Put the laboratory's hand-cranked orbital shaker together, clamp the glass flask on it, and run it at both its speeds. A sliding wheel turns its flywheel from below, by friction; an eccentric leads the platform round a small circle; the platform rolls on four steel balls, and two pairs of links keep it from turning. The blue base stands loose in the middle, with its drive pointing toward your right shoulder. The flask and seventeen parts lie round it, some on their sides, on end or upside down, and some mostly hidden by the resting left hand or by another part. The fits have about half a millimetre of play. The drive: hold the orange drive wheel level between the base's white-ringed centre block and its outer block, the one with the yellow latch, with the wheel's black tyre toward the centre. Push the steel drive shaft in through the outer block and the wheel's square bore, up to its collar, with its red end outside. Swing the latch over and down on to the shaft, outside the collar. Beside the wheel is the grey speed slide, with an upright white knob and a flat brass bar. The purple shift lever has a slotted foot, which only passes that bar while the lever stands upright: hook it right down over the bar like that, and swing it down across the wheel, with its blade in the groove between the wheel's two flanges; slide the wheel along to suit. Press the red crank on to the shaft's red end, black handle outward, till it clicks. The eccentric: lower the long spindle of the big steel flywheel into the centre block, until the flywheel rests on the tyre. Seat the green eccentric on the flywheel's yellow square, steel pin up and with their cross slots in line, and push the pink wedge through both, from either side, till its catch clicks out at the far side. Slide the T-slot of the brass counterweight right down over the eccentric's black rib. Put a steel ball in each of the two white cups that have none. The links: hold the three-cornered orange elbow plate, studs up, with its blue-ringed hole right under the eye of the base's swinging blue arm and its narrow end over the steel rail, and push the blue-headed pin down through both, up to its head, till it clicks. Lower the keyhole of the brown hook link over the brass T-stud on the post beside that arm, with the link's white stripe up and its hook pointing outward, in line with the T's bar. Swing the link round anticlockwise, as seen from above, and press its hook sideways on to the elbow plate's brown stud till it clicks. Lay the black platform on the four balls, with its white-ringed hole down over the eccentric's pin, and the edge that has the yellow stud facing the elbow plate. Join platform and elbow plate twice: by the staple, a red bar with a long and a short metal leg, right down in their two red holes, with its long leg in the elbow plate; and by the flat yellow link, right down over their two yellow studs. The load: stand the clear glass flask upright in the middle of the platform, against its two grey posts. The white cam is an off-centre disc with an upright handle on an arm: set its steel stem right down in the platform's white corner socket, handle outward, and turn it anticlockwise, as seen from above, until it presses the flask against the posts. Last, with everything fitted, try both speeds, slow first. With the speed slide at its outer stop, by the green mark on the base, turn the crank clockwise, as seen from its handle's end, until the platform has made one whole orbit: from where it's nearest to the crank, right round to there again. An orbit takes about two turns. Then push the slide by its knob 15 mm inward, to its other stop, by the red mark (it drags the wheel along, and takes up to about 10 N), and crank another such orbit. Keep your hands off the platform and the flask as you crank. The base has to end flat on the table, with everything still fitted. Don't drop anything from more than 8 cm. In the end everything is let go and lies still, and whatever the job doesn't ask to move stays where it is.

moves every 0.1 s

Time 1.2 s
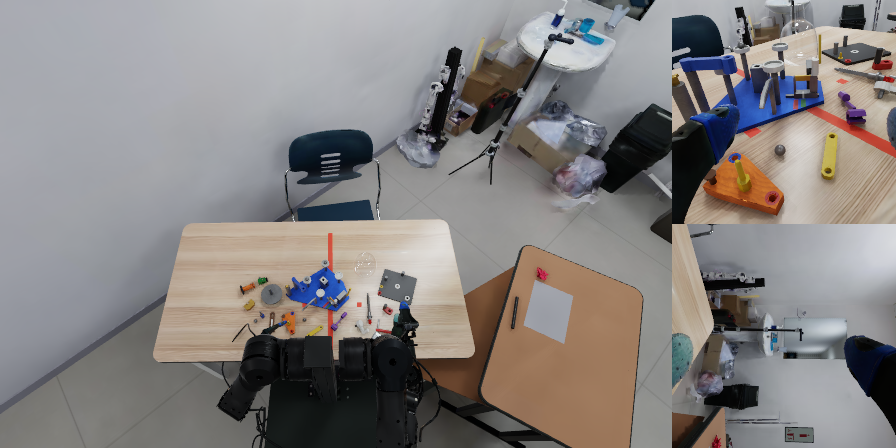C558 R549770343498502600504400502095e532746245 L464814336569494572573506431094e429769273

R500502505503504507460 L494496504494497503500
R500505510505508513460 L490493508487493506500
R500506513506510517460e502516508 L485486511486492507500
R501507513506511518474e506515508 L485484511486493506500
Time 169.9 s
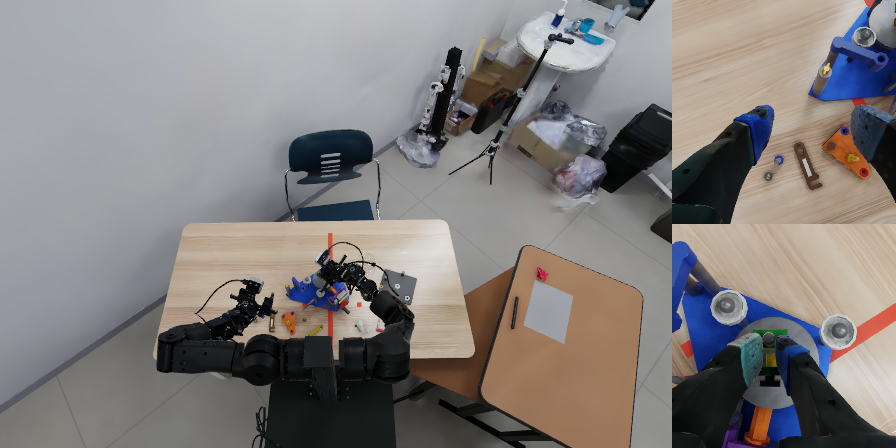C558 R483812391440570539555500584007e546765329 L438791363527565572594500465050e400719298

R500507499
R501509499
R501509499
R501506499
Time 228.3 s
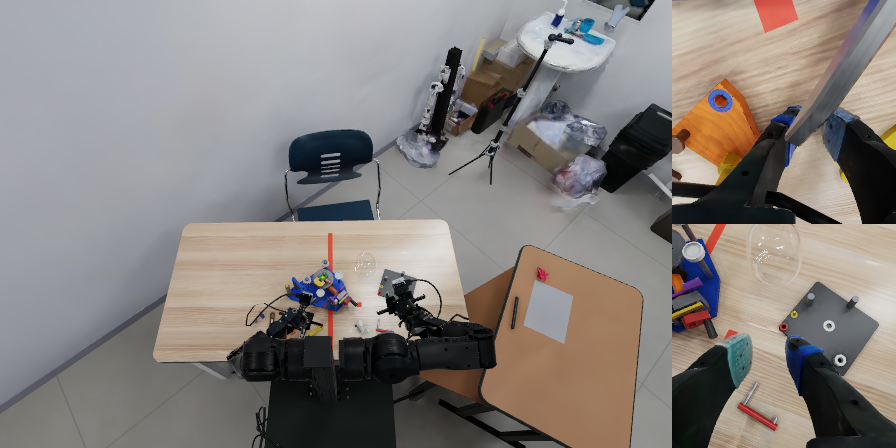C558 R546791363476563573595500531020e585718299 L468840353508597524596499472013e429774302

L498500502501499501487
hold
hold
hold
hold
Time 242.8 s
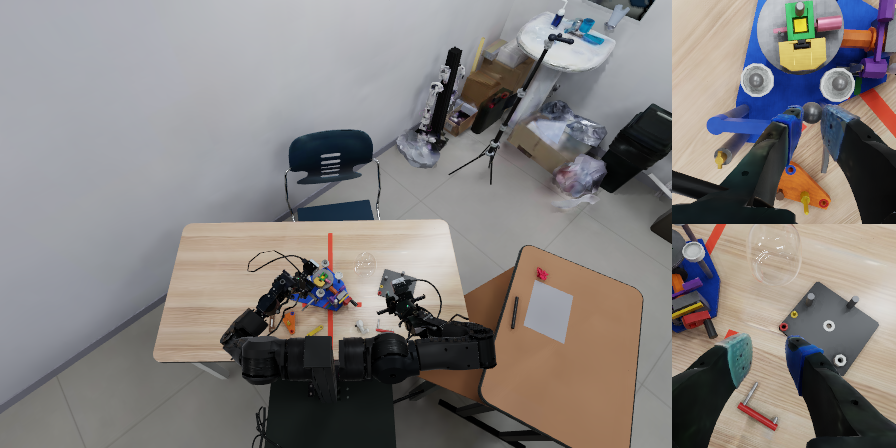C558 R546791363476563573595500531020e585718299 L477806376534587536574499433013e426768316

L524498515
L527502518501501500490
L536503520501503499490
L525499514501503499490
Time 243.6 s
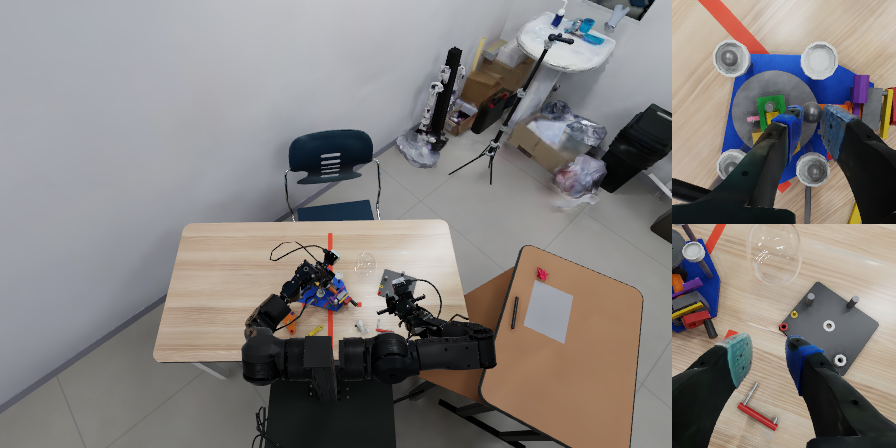C558 R546791363476563573595500531020e585718299 L494810387534587534572498431013e442768327

L516500510
L511502507
L508506506
L506508505
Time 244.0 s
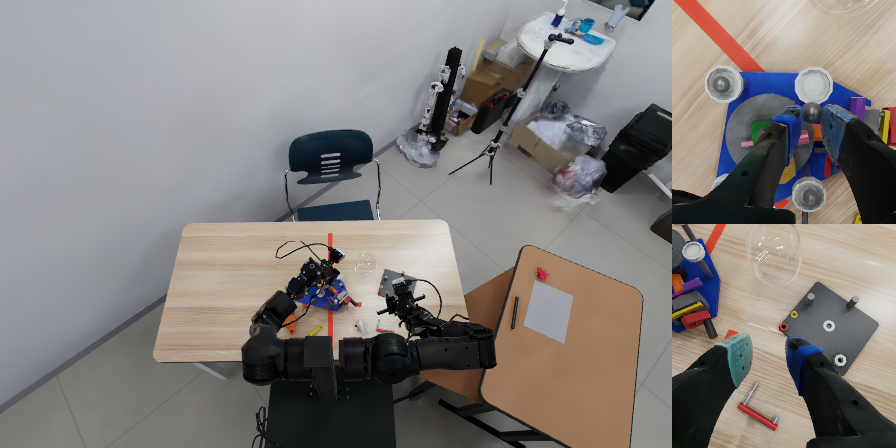C558 R546791363476563573595500531020e585718299 L498813389535587534572498430013e446767330

L506506504e502496505
L505504504e501495506
L504503505
L503504505
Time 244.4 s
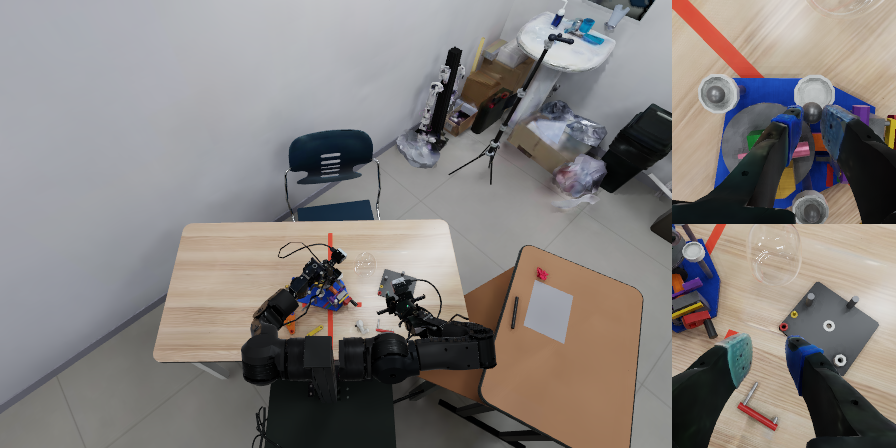C558 R546791363476563573595500531020e585718299 L500815390535587534571499430013e447766331

L505504503
L504502502
L502499502
L501498502
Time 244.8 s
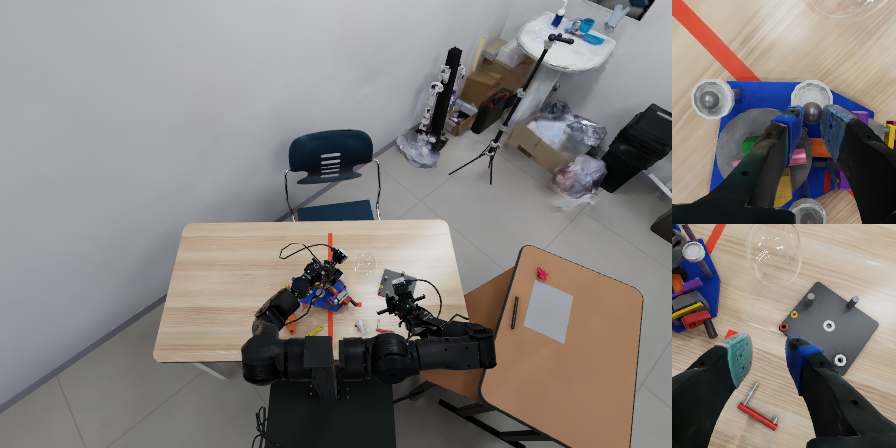C558 R546791363476563573595500531020e585718299 L500816391535587534572499430013e448766331

L501498502
L501498502
L501498502
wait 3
L501503499
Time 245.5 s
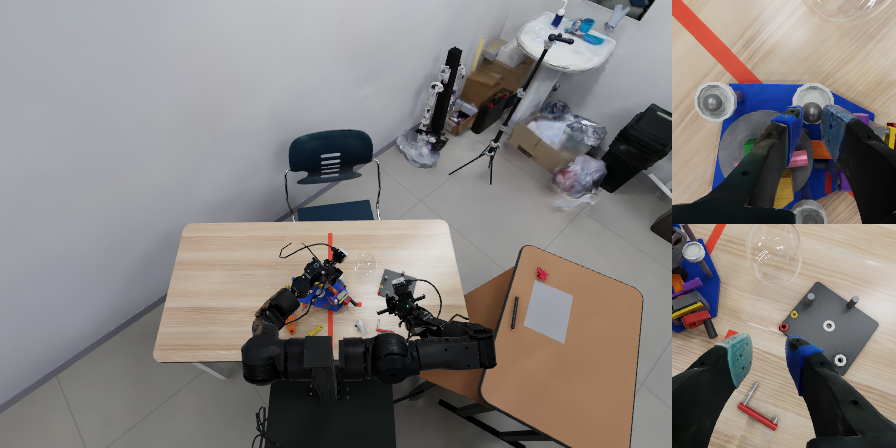C558 R546791363476563573595500531020e585718299 L501816391535587535572499430013e448766332

L501506498
L501506498
L501506498
L502506498
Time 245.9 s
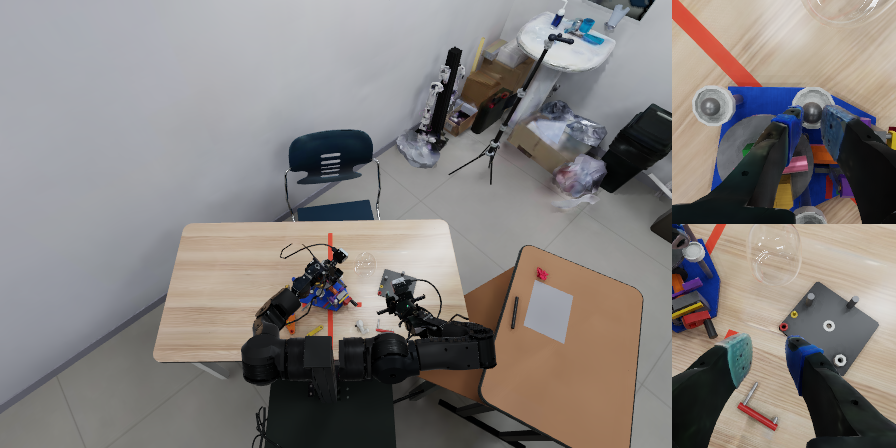C558 R546791363476563573595500531020e585718299 L501817392535587535572499430013e449766332

L502507498
L502508498
L501506498e500497503
L500504497e498497503
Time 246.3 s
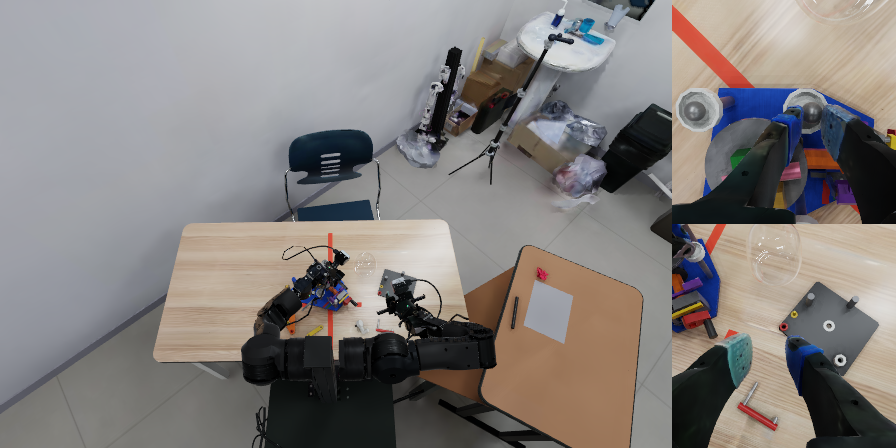C558 R546791363476563573595500531020e585718299 L503820390536587534571499429013e450766332

L498501500
L496499503
L497499502
L498500501
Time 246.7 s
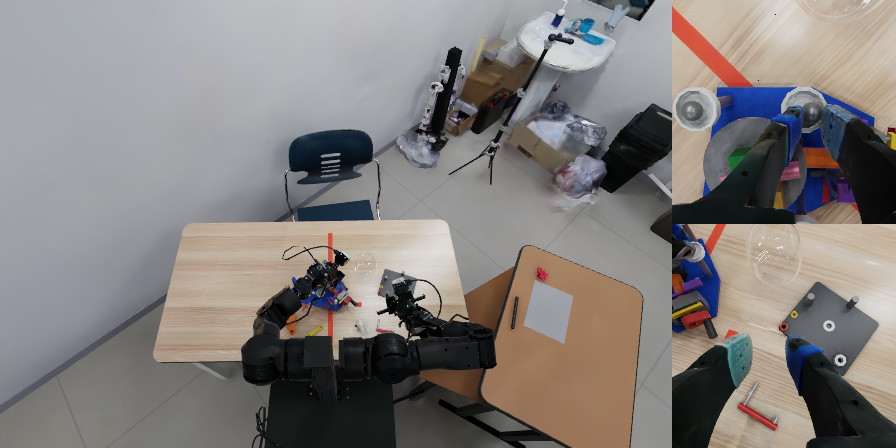C558 R546791363476563573595500531020e585718299 L502820390535587534571499429013e449765332

L498501500
hold
hold
L499501500499500500514
L498502499500500500512
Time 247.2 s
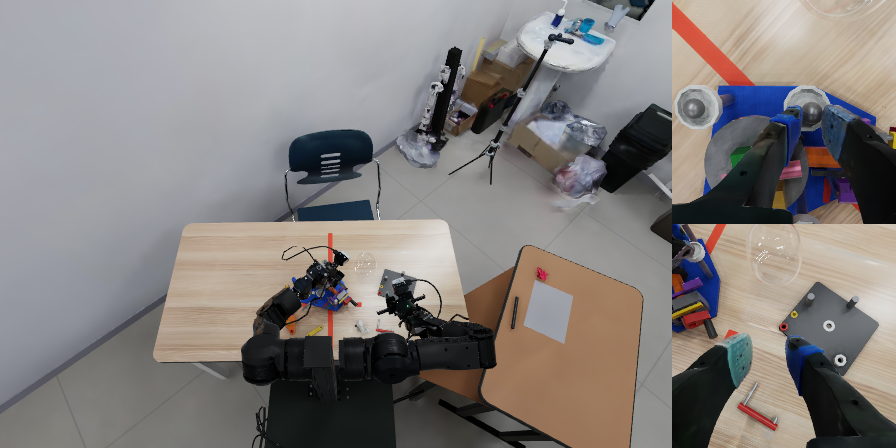C558 R546791363476563573595500531020e585718299 L502820390535587534571499430018e449765332

L499501499500500500510
hold
hold
hold
L494489492
